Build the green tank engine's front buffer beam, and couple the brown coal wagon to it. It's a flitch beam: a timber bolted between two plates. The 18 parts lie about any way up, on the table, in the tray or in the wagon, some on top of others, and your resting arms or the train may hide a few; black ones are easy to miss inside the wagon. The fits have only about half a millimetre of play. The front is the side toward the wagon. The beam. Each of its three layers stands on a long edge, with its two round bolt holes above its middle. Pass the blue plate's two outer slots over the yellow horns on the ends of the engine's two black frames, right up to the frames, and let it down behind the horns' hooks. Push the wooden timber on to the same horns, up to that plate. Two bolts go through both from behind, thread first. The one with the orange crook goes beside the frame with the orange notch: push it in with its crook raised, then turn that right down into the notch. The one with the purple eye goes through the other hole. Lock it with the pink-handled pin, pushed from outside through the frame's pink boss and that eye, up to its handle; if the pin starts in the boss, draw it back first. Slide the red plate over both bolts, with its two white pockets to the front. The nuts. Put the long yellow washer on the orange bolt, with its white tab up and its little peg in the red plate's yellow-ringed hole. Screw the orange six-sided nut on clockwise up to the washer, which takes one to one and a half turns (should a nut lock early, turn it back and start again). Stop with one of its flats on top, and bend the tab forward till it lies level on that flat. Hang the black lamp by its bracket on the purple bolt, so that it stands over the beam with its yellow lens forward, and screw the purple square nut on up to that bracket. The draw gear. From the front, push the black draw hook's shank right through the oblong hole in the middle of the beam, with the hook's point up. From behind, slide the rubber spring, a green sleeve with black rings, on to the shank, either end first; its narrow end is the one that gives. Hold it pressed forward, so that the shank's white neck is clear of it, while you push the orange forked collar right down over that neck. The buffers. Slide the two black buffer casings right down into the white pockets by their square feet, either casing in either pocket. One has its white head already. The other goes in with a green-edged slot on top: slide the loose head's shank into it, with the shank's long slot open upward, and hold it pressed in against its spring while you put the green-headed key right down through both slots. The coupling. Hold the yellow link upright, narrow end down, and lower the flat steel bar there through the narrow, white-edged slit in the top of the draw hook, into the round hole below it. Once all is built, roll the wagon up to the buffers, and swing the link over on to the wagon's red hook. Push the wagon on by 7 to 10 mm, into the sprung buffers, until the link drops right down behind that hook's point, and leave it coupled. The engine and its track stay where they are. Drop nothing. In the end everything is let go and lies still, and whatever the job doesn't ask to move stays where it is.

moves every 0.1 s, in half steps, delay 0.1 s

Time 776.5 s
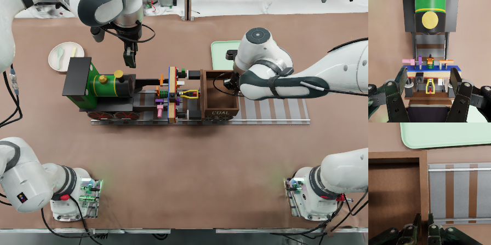C569 R556720373502600502600498502012e624593296 L455663374488599499500502600066e382591288

R478502504
R478502504
R478502504
R478502504
R478502504
R482500504
R486500504
R490500502
R496500502498502502500
R500500502
R504500502
R508500502
R512500500500500502500
R516500500
R522500500
R520500500
R518500500
R516498500
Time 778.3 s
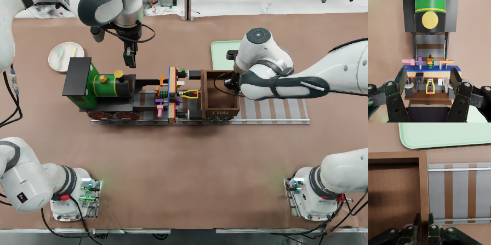C569 R557720373502600502600498501012e624593296 L455663374488599499500502600066e382591288

R514498500
R514498500
R514498500
R514498500
R514498500
R512498500
R510498500
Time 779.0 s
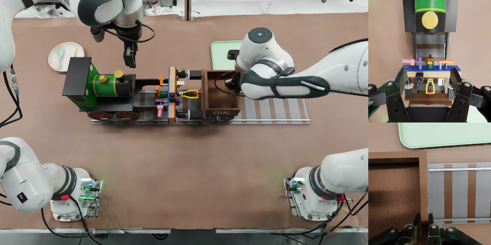C569 R557720373501600502600499502012e624593296 L455663374488599499500502600066e382591288

R506498500
R506498500
R506498500
R506500500
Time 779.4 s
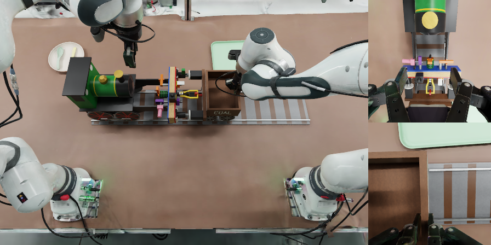C569 R558720373501600502600499502012e624592295 L455663374488599499500502600066e382591288

R506500500
R506500500
R506500500
R506500500
R506500500
R506500500
R504500502
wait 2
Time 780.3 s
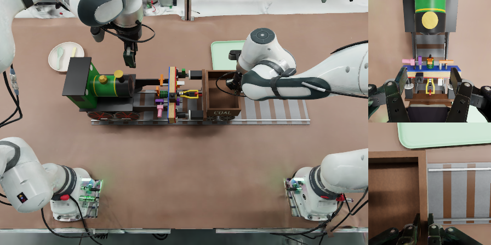C569 R558720373501600502600499502012e624592294 L455663374488599499500502600066e382591288

hold
R502500502500500498538
R502500502500500498538
R502500502500500498538
